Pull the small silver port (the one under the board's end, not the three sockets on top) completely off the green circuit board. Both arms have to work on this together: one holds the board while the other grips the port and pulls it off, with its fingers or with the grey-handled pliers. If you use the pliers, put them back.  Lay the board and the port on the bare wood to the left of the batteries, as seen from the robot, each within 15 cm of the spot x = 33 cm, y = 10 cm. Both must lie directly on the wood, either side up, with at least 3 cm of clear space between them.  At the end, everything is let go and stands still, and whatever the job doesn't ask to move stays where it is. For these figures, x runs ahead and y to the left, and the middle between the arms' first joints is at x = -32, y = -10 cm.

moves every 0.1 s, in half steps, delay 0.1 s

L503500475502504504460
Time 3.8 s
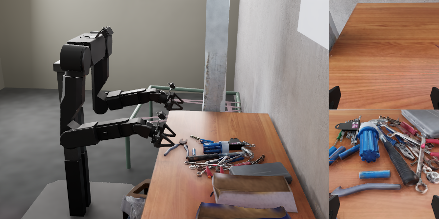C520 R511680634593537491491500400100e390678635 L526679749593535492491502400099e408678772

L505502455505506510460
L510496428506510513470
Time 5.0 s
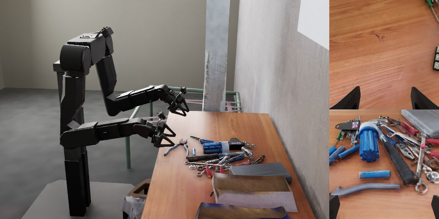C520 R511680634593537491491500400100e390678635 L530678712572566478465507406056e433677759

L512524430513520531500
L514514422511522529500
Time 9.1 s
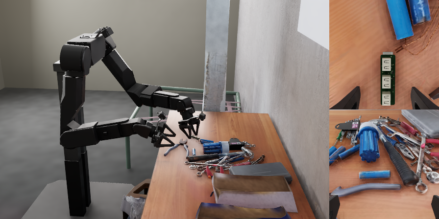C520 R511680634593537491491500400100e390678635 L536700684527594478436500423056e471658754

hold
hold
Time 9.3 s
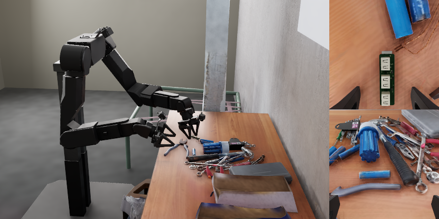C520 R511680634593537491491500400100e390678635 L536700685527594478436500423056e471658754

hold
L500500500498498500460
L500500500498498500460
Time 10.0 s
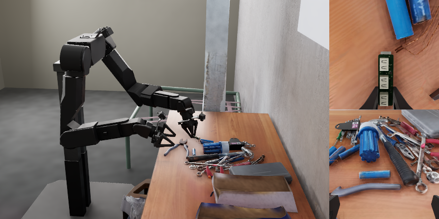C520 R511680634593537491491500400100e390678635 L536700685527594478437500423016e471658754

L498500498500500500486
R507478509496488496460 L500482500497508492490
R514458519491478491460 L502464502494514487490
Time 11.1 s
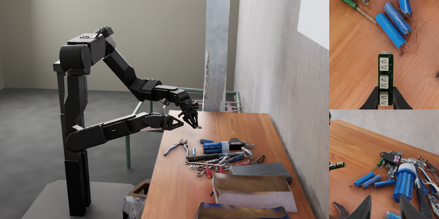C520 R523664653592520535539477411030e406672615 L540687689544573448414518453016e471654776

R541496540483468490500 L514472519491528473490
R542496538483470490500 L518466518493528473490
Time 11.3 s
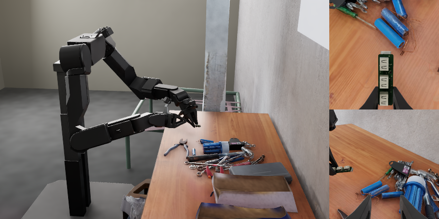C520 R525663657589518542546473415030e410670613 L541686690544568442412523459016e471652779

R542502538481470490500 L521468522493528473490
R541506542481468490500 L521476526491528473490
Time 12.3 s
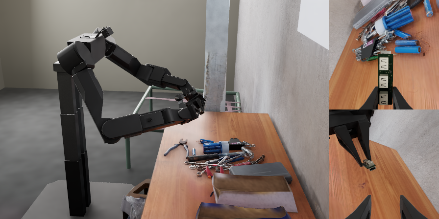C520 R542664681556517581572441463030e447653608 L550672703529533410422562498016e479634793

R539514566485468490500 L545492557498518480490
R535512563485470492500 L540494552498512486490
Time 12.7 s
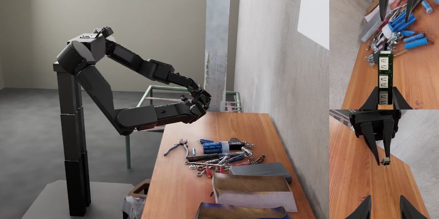C520 R547665692540521589572433484030e461644613 L557670712523527406429571503016e483628792

R516516532491482495500 L502506504
R520508538489484495500
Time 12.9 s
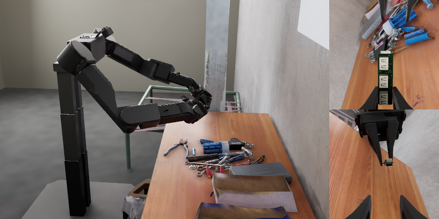C520 R548667694536522591572432489030e464642615 L557670712523527406429571503016e483628792

R520500534491488495500
R512502519496494498500
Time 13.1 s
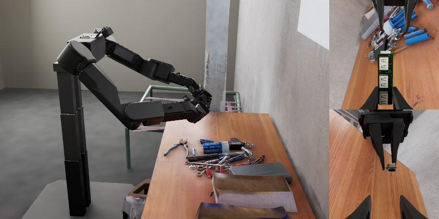C520 R550666697532524592571430494030e468639618 L557671712523527407429571503016e483628792

R510506515
R508506515
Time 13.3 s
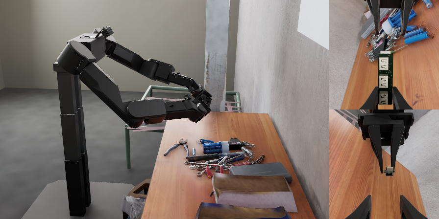C520 R550667697532524592571430494030e469638619 L557671713523528407429571504016e483628792

R507502523498498498500
R507500525
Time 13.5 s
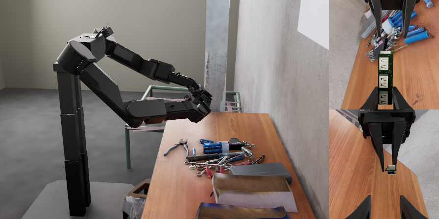C520 R550668699532525592571430494030e469638620 L557671713523528407429571504016e483628792

R509496523
R508498521
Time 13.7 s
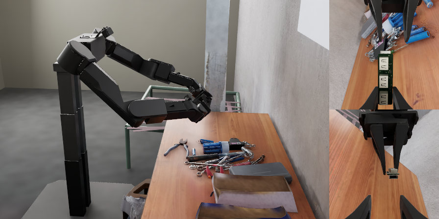C520 R551668701531524592571430494030e470638621 L557671713523528407429571504016e483628792

R508498515
R505498510
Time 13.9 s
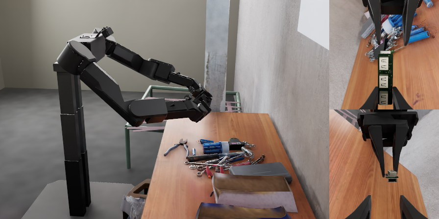C520 R551668701531524592571430494030e470638622 L557671713523528407429571504016e483628792

R505498508
R505496508
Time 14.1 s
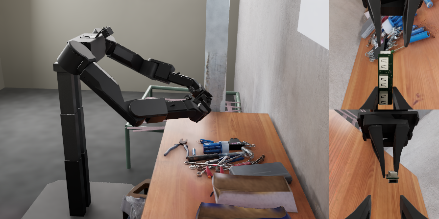C520 R551668701531525592571430494030e470638622 L557671713523528407429571504016e483628792

R505496506
R505496508
R503496506
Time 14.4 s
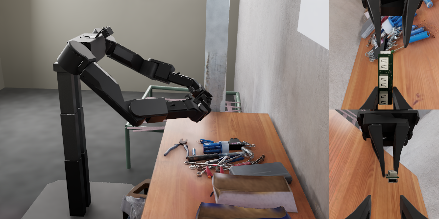C520 R551668702531525592571430495030e471638622 L557671713523528407429571504016e483628792

R500498504
hold
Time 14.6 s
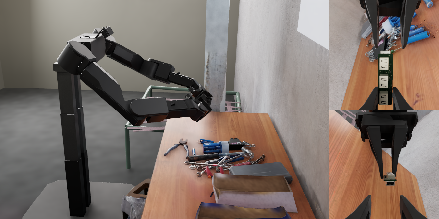C520 R551668702531525592571430495030e471638623 L557671713523528407429571504016e483628792

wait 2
R503500508
R505498511
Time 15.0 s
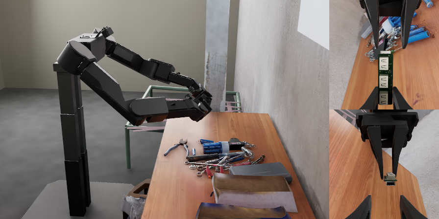C520 R552668702531525592571430495030e471637623 L557671713523528407429571504016e483628792

R506496517
R506494517
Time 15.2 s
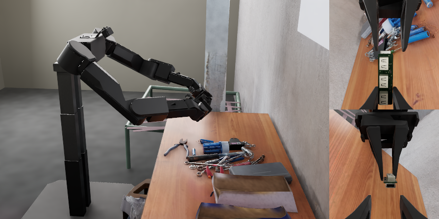C520 R552667704531525592571430495030e472637624 L557671713523528407429571504016e483628792

R506496515
R505498511
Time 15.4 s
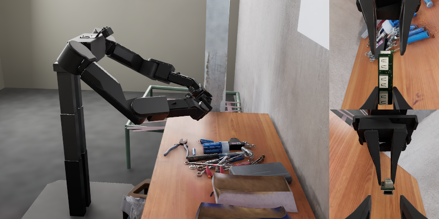C520 R552667706531525592571430495030e473637626 L557671713523528407429571504016e483628792

R503498506
hold
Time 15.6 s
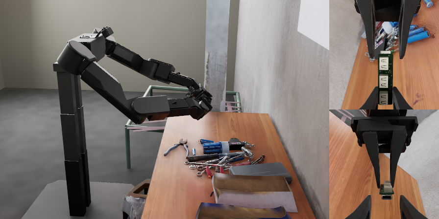C520 R553667706531525592571430495030e473637626 L557671713523528407429571504016e483628792

hold
hold
R502500500500498500470
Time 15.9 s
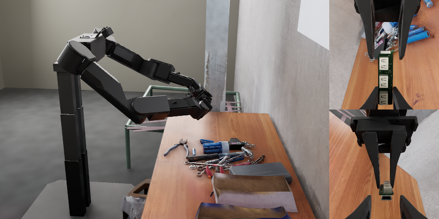C520 R553667706530525592571430495024e473637626 L557671713523528407429571504016e483628792

R500500500500498500470
R502500500500500500484
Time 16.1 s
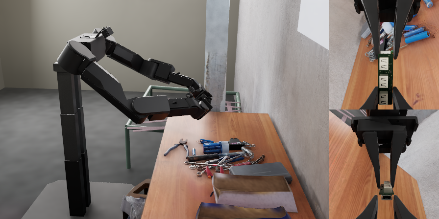C520 R553667706530525592571430496009e473636626 L557671713523528407430571504016e483628792

R500500500500500500492
R500500500500500500492
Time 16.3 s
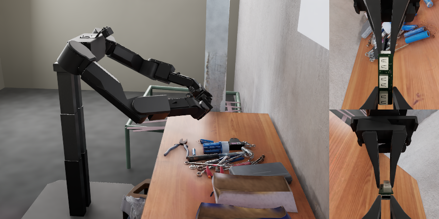C520 R553667706530525592571430496009e473636626 L557671713523528407430571504016e483628792

R500500500500500500492
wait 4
R491492491
R482484480
R475478471
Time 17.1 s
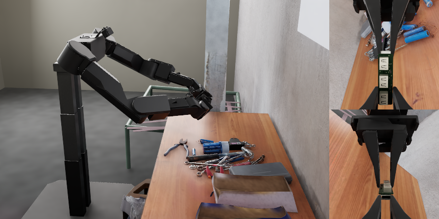C520 R552666706531528591571430498009e472636624 L556670712522527406429571504016e484628792

R474468463
R470468463506500499492 L503508508
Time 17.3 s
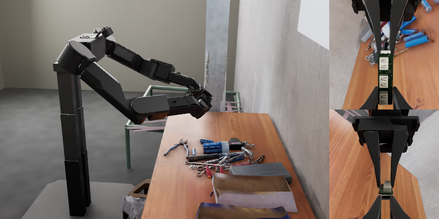C520 R551665703531528591571430498009e471637622 L556669709520526405430571504016e484628791

R468466465506498499492 L508514521504494502490
R466464464508496497492 L514518533504492502490
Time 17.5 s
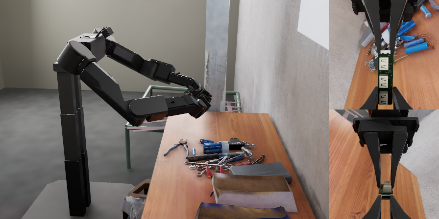C520 R549663700532529590571430497009e469637618 L554667706517523404431572505016e484628790

R466462464508496497492 L521524542506488501490
R464462464506498497492 L526528553510486503490
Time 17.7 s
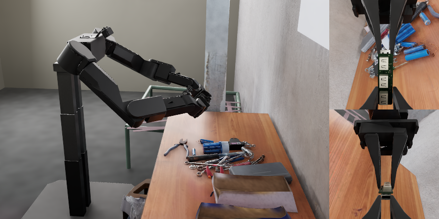C520 R547662698532529590572430497009e467638615 L552666703514521403431572506016e484628789

R464458464508496497492 L531534563512482503490
R469462473508496497492 L536536572512480503490
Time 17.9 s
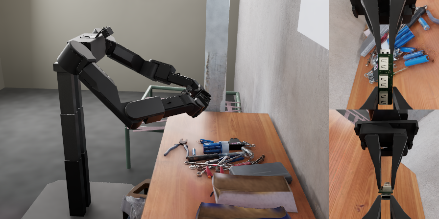C520 R546661696532529590572430497009e466638613 L551665702513521403431572507016e484628789

R478470482508496495492 L541540580515478504490
R489492495 L515518549506492503489
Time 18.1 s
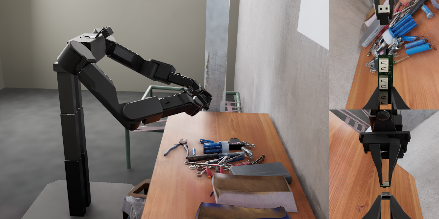C520 R544656694531526592570429496009e465638611 L558671715524529407430571503015e483627792

R489506495 L495498490498502500486
R489506495 L489494471496504500486
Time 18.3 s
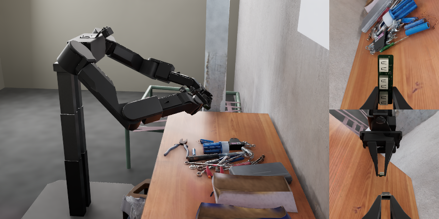C520 R544656694531525592570429496009e464638611 L558672716525529408429571503016e483627793

R489508495 L491494477496504500486
R493506491 L493496489
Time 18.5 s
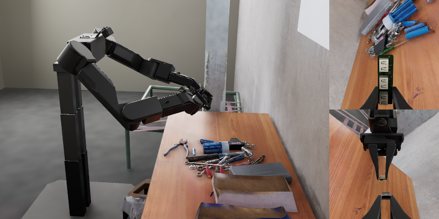C520 R543656695530525592570429496009e464638611 L558671714524528407430571504016e483627792

R497502490 L498500496
R501498492
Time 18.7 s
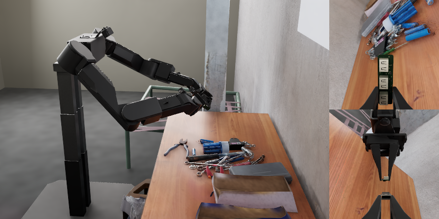C520 R543657694531525592571429496009e464639611 L558671714524528407430571504016e483627792

hold
hold
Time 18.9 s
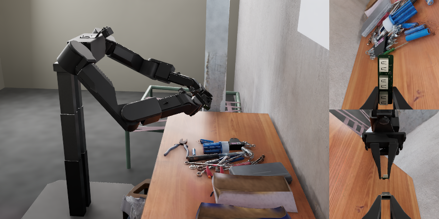C520 R543657694531525592570429496009e463639610 L558671714524528407430571504016e483627792

hold
R508508513501504506492 L502506520507492507490
R513516527501506510492 L505510542514484517490
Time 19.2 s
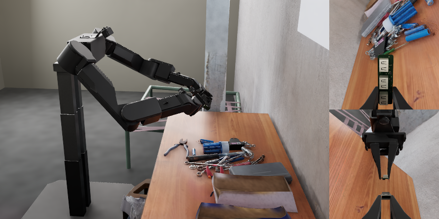C520 R543657693532526591571430495009e463639610 L558672713524530408428569503016e483627792

R519526544504510518492 L506510556516480520490
R521536562505514524492 L514510571519476522490
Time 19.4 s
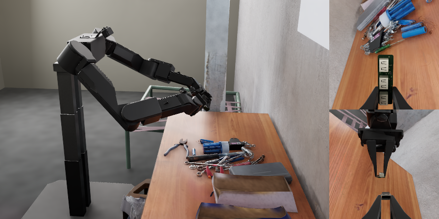C520 R545658695534527590573433492009e464640613 L557673717527537411422562503016e483627794

R519542564505516528492 L513510565521476522490
R519544558507518529492 L512508553521476522490
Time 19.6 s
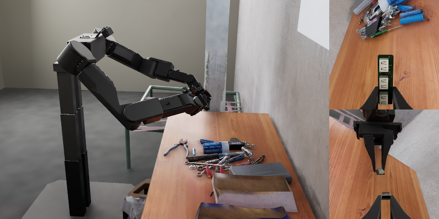C520 R548662702538529588579441486009e466643620 L558677723531549418415552499016e481626797

R520544550507520529492 L509504545519476522490
R518544550505518530492 L511504547518476520490
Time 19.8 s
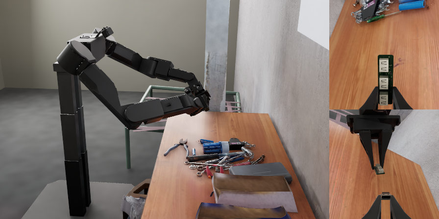C520 R550666705542532585583448479009e466645625 L558678726532557425411545495016e481626797

R513544549505518530492 L511508547518476520490
R513542547505518528492 L513510547519476522490
